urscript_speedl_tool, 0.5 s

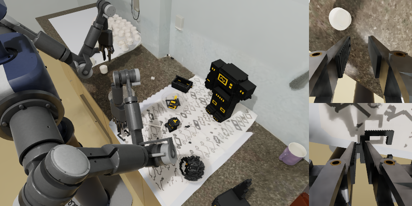R -170 876 599, -6 100 -7, 72 0 -70, 11. L -300 792 1094, -8 100 -2, 97 7 -24, 26. Camera 933, 0 74 67, 100 0 0

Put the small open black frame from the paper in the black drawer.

speedl(in_tool([0.126, -0.068, -0.023, 0.20, 0.15, 0.04]), a=5) # right
rq_move(231) # right
speedl(in_tool([0.000, 0.000, 0.000, 0.00, 0.00, 0.00]), a=5) # left
rq_move(156) # left
